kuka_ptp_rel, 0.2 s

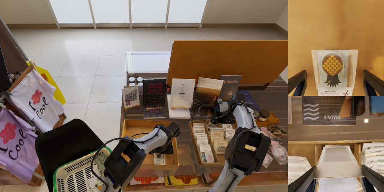R joints -27 118 99 -54 -11 -25, 430 -416 107, 34 3 -94, -1 -100 -4, 60. L joints -46 121 88 -53 -4 -44, 290 -62 26, 9 -1 -100, -4 -100 0, 81. Camera -51 53 876, 67 -4 -74, -4 -100 2

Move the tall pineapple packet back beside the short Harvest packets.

R: PTP_REL {A1 0.03, A2 0.01, A3 0.11, A4 -0.09, A5 0.01, A6 0.03}
R: GRIP(53.2)
L: GRIP(82.2)
